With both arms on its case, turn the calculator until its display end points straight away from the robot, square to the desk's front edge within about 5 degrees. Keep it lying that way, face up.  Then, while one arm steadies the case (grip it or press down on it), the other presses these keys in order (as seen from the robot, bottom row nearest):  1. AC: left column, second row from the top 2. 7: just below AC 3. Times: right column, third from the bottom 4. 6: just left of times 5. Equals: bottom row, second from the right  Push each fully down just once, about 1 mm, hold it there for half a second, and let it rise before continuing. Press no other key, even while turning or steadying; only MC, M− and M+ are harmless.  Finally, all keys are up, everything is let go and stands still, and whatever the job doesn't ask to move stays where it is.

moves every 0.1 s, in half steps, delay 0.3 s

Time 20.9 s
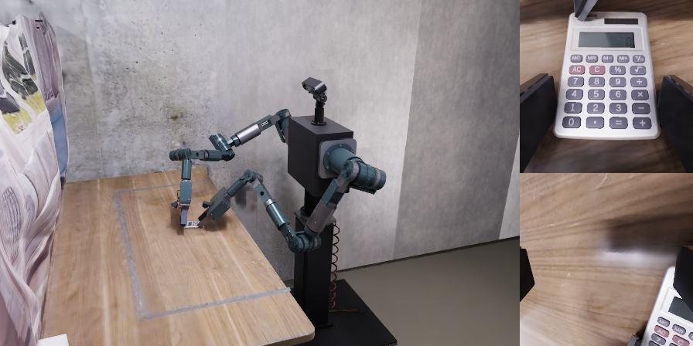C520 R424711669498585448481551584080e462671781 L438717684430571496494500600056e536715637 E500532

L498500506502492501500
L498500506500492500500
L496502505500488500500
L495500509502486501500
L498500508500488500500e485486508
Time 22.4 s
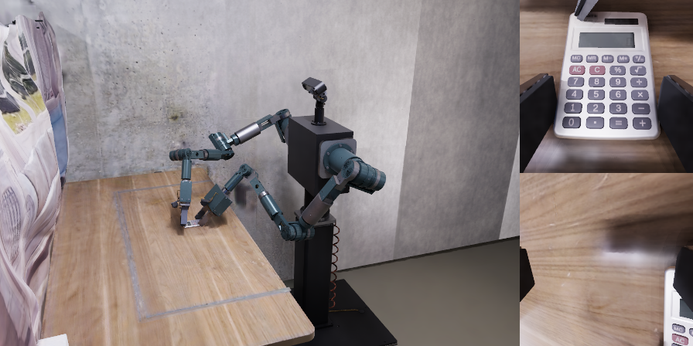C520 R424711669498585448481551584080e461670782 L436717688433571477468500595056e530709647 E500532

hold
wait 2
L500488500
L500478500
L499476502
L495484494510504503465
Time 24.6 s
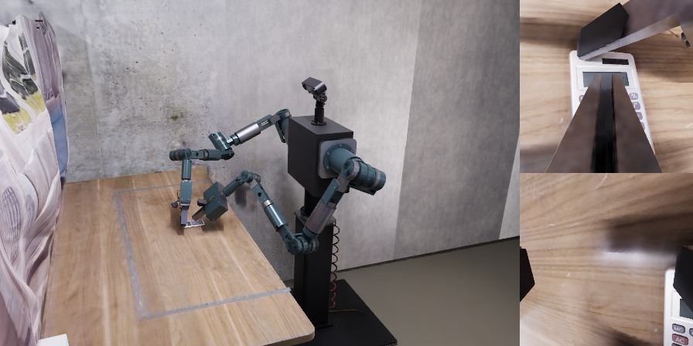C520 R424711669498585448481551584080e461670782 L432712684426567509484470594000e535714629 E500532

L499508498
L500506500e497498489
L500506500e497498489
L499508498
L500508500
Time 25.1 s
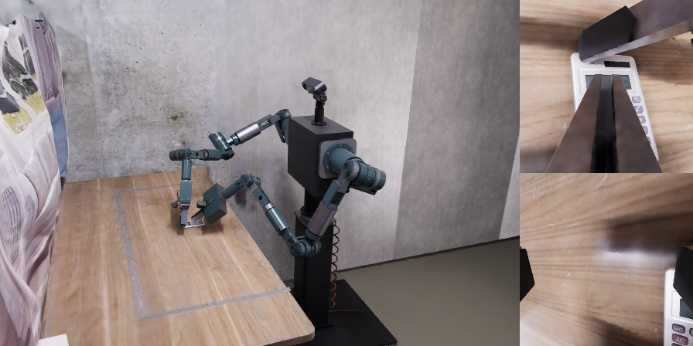C520 R424711669498585448481551584080e461670782 L432713683425565513486465593000e537716627 E500532

L500504500
hold
hold
hold
L500506500
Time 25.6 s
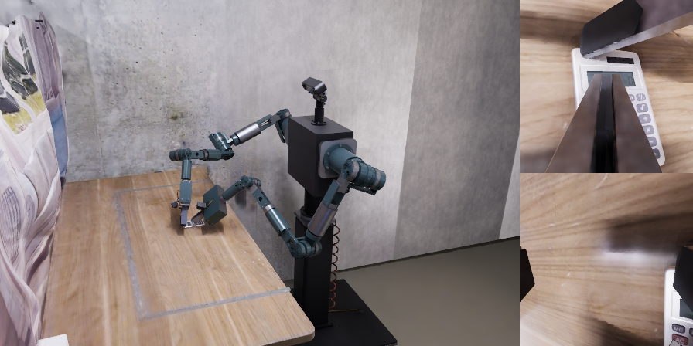C520 R424711669498585448481551584080e461670782 L432714683425565513487465593000e537716625 E500532

L500508500
L500510500
L500510500
L502510499
L502506501
L500502500
hold
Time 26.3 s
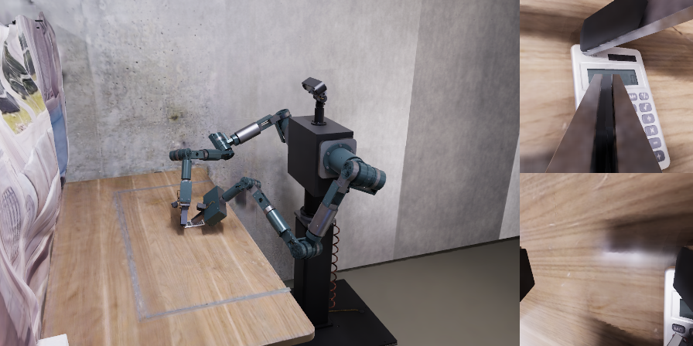C520 R424711669498585448481551584080e461670782 L431715683425564514487465593000e538716625 E500532

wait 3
L500492500
L500480500
L502484501
L506490502
L506496502
L506498502
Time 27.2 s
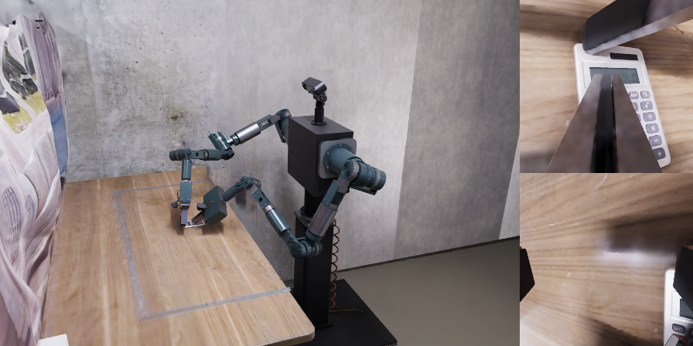C520 R424711669498585448481551584080e461670782 L432714683425565513486466593000e538716625 E500532

L506498502
L504500501
L502502501
L500504500
hold
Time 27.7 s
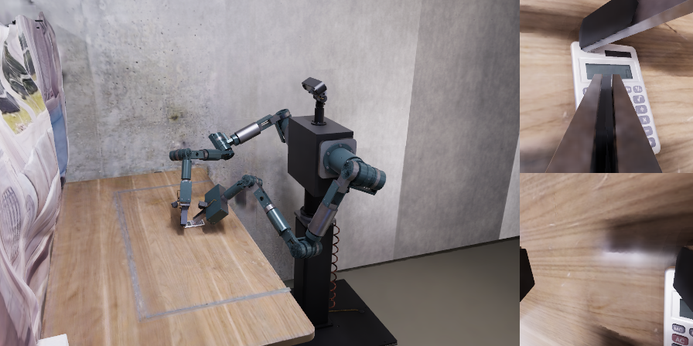C520 R424711669498585448481551584080e461670782 L433713683425565514487465593000e538716626 E500532

hold
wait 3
L500504500
L500508500
L500510500
L500510500
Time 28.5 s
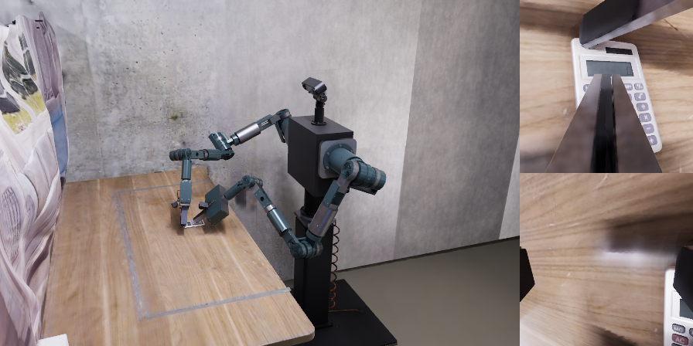C520 R424711669498585448481551584080e461670782 L434714683425565514487465593000e538716626 E500532

L500508500
L500506500
hold
hold
hold
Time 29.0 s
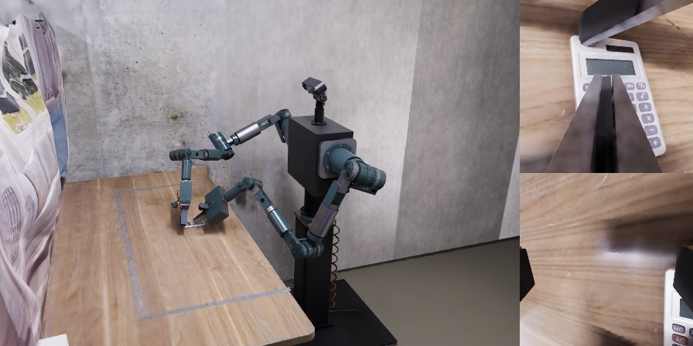C520 R424711669498585448481551584080e461670782 L433715684425564514487465593000e539717625 E500532

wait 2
L500492500
L500480500
L498484506
L496492511
L498496514
L500498515
L500500515
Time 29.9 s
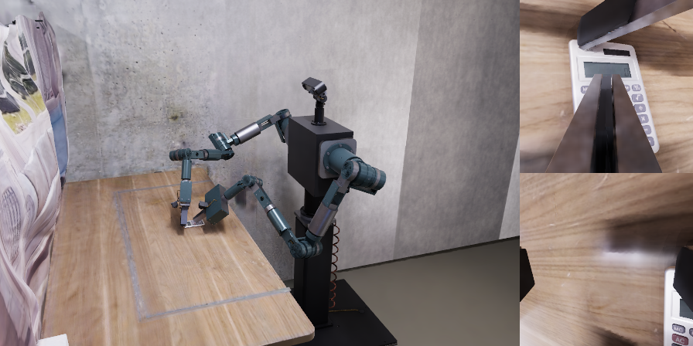C520 R424711669498585448481551584080e461670782 L433714684425565513486465593000e538716626 E500532

L498500514
L498500512
L499500510
L499500510
L500500508
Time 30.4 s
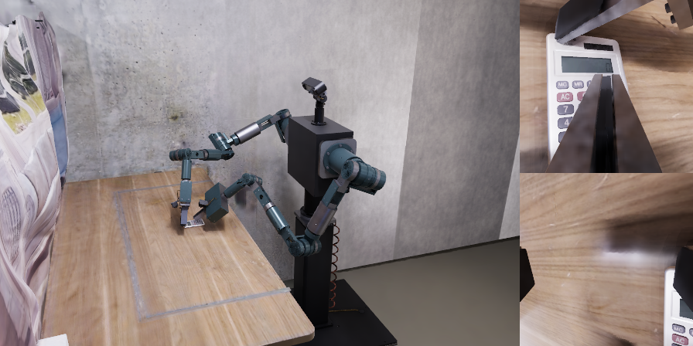C520 R424711669498585448481551584080e461670782 L433713688425565514486465593000e537715629 E500532

L498500508
L497500510
L500498508
L500498506
L500500506
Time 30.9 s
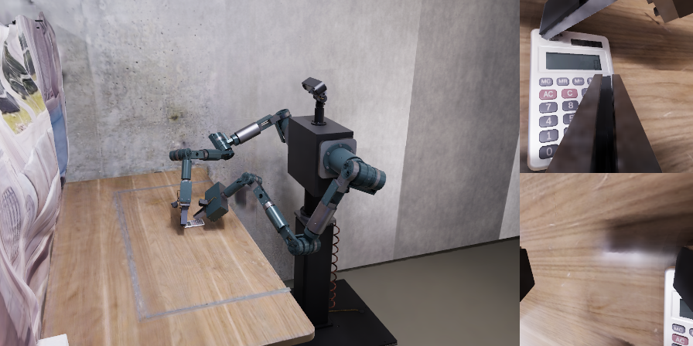C520 R424711669498585448481551584080e461670782 L433714690426565513486465593000e536715630 E500532

L498502508
L497502510
L500500506
L502502501
L500506500
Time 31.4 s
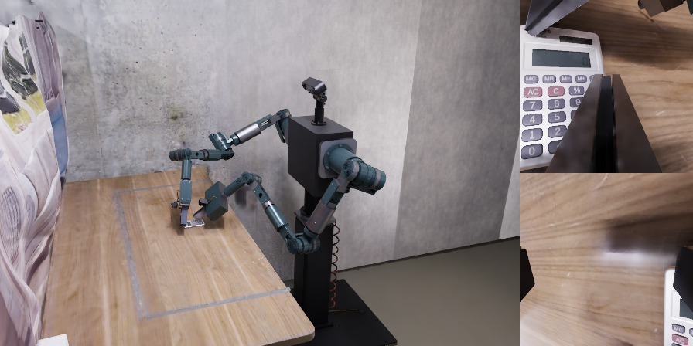C520 R424711669498585448481551584080e461670782 L432714692426565513486465593000e536715632 E500532

L500504500
hold
hold
hold
L500504500
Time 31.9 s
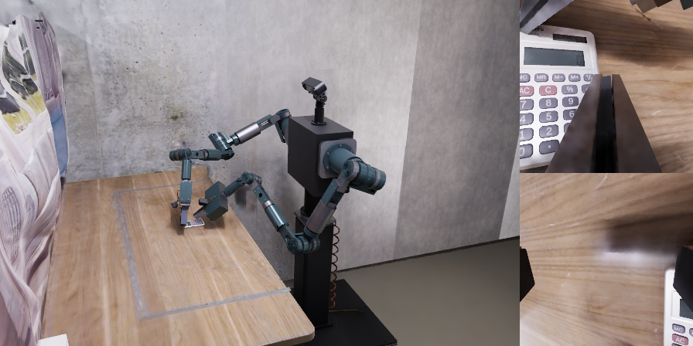C520 R424711669498585448481551584080e461670782 L432714693425565514487465593000e536715632 E500532

L501508498
L501510498
L498510499
L500508500
L501506498
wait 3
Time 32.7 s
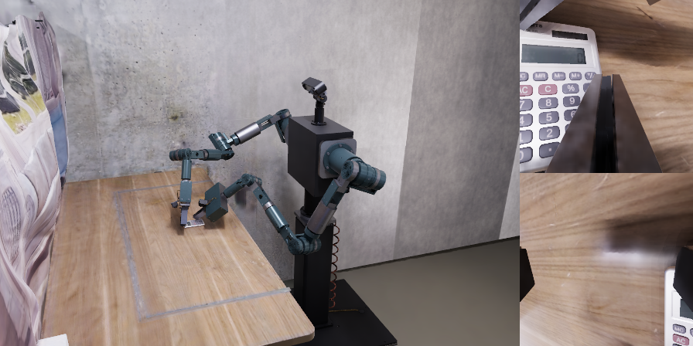C520 R424711669498585448481551584080e461670782 L432715693425564514487465593000e536715632 E500532

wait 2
L500492500
L500480500
L501484496
L502494494
L502498492
L502498494
L502498494
